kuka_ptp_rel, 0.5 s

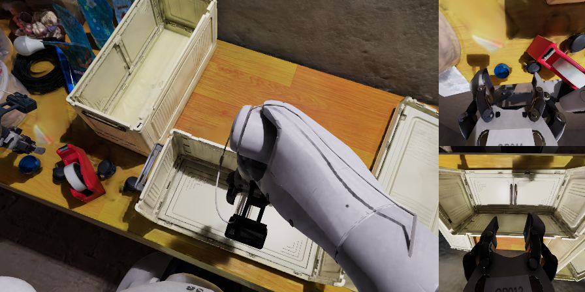R joints 53 -99 -53 -91 -83 -40 -59, 325 -8 281, -19 -3 -98, -2 100 -2, 55. L joints 31 6 2 -83 1 -21 -46, 291 620 116, 20 -2 -98, -9 -100 1, 84. Camera 182 6 938, 33 12 -93, 35 -94 0

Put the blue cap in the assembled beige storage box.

R: GRIP(56.4)
L: PTP_REL {A1 2.94, A2 -2.17, A3 3.70, A4 6.63, A5 0.99, A6 -3.62, A7 6.31}
L: GRIP(83.9)
